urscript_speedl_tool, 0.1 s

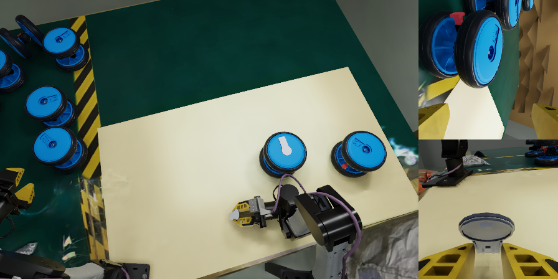R 88 917 82, -99 8 -13, -13 6 99, 22. L -540 780 172, 20 43 88, 8 -90 42, 68. Camera 956, 0 93 36, 100 0 0

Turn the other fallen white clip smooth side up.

speedl(in_tool([0.000, 0.000, 0.000, 0.01, -0.01, 0.03]), a=5) # right
rq_move(208) # right
speedl(in_tool([0.000, 0.000, 0.000, 0.00, 0.00, 0.00]), a=5) # left
rq_move(68) # left
